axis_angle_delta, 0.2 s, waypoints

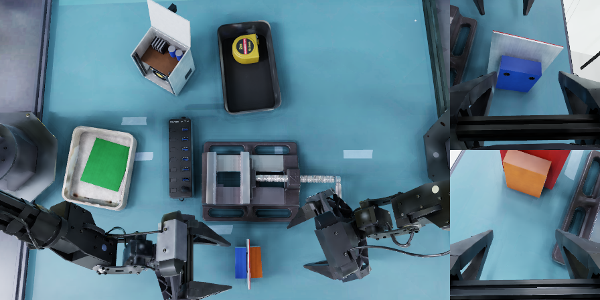R -167 -117 59, -24 65 -72, 93 38 3, 70. L -201 32 82, -11 -87 -48, -96 -4 29, 69. Camera -152 4 806, 22 3 -98, 0 -100 -3

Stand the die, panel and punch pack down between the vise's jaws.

right position: 1.1 -1.8 1.1; rotation: -0.51 -0.49 0.71 21.9; gripper: 7.0
left position: 0.3 0.2 1.1; rotation: 0.61 0.78 0.13 22.9; gripper: 7.0
